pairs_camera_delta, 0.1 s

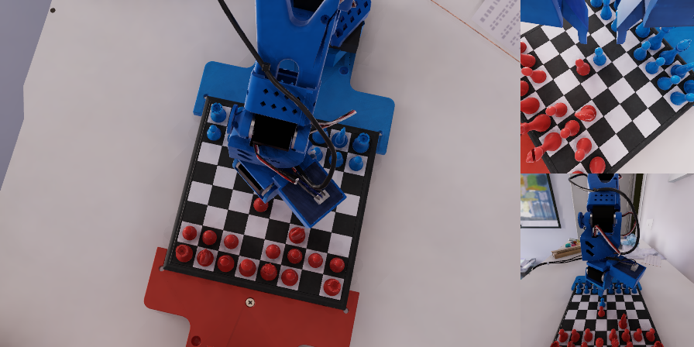R 7 3 665, 0 23 97, 78 -61 14, 18. Camera 701, 0 -23 -97

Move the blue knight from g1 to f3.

position x=-9 y=-19 z=+4 rotation rx=-0.3 ry=-0.3 rz=-0.9 grip=-1
